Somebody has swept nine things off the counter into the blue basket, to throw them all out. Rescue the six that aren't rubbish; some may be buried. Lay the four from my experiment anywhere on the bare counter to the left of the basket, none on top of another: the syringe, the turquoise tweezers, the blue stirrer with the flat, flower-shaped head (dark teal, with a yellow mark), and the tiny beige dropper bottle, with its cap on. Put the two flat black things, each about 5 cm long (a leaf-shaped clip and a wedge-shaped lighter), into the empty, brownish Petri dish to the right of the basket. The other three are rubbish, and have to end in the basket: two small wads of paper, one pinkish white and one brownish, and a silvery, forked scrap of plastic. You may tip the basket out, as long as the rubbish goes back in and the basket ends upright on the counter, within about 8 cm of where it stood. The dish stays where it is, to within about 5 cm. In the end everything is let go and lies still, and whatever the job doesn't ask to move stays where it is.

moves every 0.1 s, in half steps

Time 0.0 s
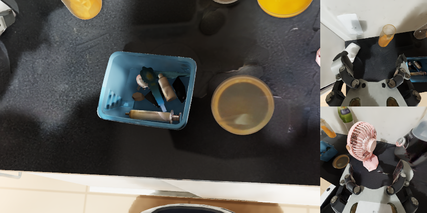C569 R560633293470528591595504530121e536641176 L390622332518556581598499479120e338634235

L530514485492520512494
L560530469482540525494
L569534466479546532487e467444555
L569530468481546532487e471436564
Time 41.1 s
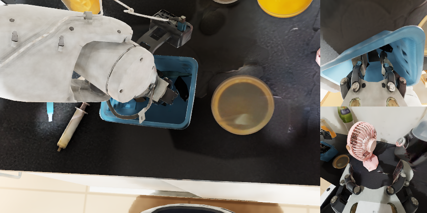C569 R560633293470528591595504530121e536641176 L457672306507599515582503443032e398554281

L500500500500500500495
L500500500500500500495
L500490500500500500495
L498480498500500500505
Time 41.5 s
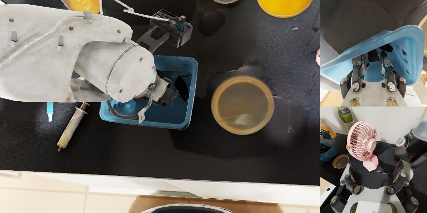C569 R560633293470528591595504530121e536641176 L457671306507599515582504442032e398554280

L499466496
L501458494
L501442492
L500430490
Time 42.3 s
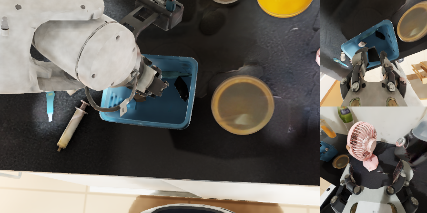C569 R560633293470528591595504530121e536641176 L457651303507599515582503442032e391543276

hold
hold
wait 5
L549496491506488487500
L600494482512478474500
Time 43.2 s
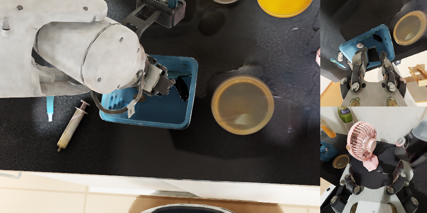C569 R560633293470528591595504530121e536641176 L463650303512597520586500448032e392545277

L623500470513478467500
L619504471513478467500
L609520473508482476500
L601536472503488483500
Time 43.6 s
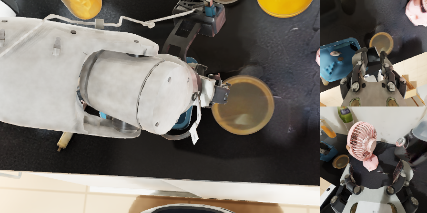C569 R560633293470528591595504530121e536641176 L486652299526591531591487461032e400556281

L589552476502494489500e578552492
L582562480501496494500e580548484
L551562491504496497500
L528562495
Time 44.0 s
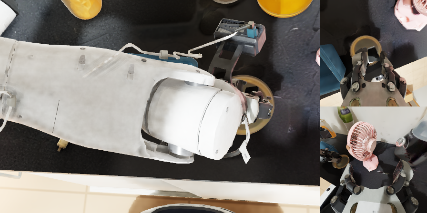C569 R560633293470528591595504530121e536641176 L500663296530590533592483464032e412566279

L510546496
L504530497
L500514502
L500506500
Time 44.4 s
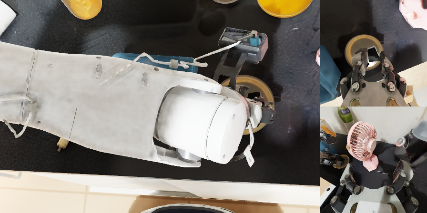C569 R560633293470528591595504530121e536641176 L500668295529590533592483464032e414570279

hold
hold
L500502500500500498514
L500502500500500498510
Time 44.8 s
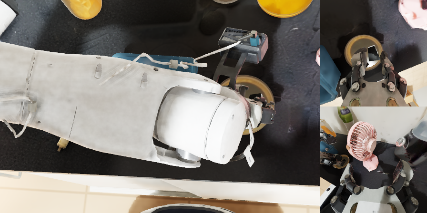C569 R560633293470528591595504530121e536641176 L500668295530590533592483464039e414570279

L500502500500500500506
hold
hold
hold
L494470501
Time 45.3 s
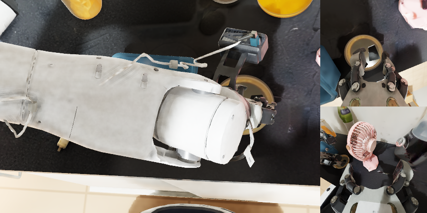C569 R560633293470528591595504530121e536641176 L500667295529590533592483464042e413569279

L490440502
L458428505490484504500
L424436505481468509500
L404444511480464512500e440444504
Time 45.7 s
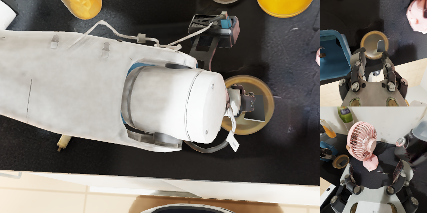C569 R560633293470528591595504530121e536641176 L488656295520594528597485480042e405561281

L400448509479464510500e443436498
L389464517482462513500
L385482518480460514500
L382494512476458514500e460444483
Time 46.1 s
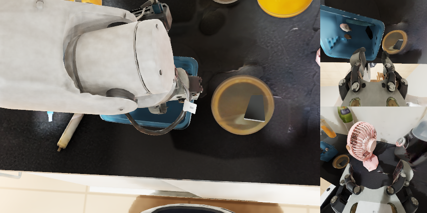C569 R560633293470528591595504530121e536641176 L466651296505599514599494510042e394551280

L381494517478458516500e467440475
L428494517490476510500
L475496510498492502500
hold
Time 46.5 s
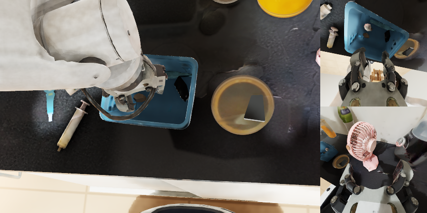C569 R560633293470528591595504530121e536641176 L454650298498600507597500524042e390545278

hold
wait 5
L524514522502490477494
L549528546502480455494
L537548538498482466487e483536519
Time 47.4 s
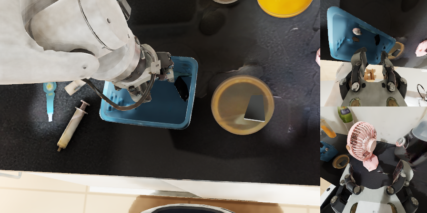C569 R560633293470528591595504530121e536641176 L461653304516598510593481532035e386549280

L526562524499490480489e511536516
L518562511499498492493
L511562504
L510546500
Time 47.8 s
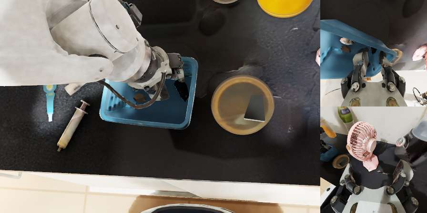C569 R560633293470528591595504530121e536641176 L464664307522597510591476535027e389556283

L508534499
L508528501
L508528499
L504524499
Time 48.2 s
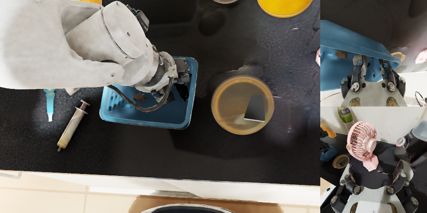C569 R560633293470528591595504530121e536641176 L466670307522597510591476535027e391559284

L502518500
L502508500
L504504497
hold
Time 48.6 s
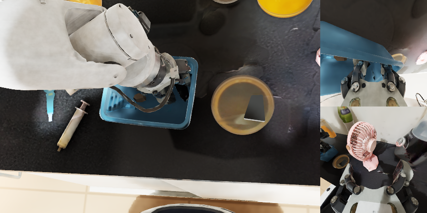C569 R560633293470528591595504530121e536641176 L466671308522597510591476535027e392561284

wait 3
L502502498500500500495
L500502498500500500495
L500500498500500500490
L500500500500500500490
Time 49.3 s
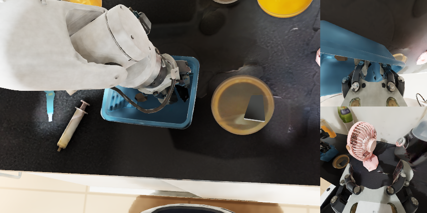C569 R560633293470528591595504530121e536641176 L466671307522597510591476535020e392561284

L500500500500500500490
L500500500500500500495
L500500500500500500495
L500500500500500500495
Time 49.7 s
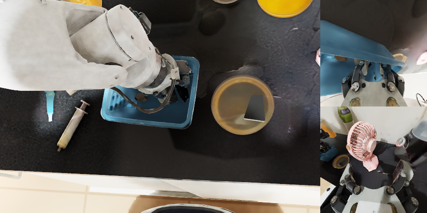C569 R560633293470528591595504530121e536641176 L466671307522597510591476535019e392561284

L500500500500500500505
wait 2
L498490498
L495480497
L491464497
L489456498
